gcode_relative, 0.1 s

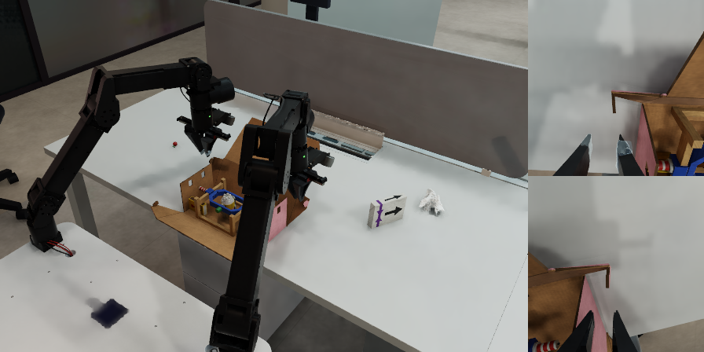R 410 -177 105, 0 -11 -99, -22 -97 11, 15. L 427 144 111, 3 3 -100, 0 -100 -3, 20. Camera -411 -663 833, 67 48 -57, 58 -81 0

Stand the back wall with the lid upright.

T1 G91 G1 X2.5 Y-1.0 Z-1.1 A-0.1 B0.5 C-0.3 S16.4
T2 G91 G1 X2.1 Y0.5 Z-1.5 A-0.2 B0.2 C0.0 S20.4
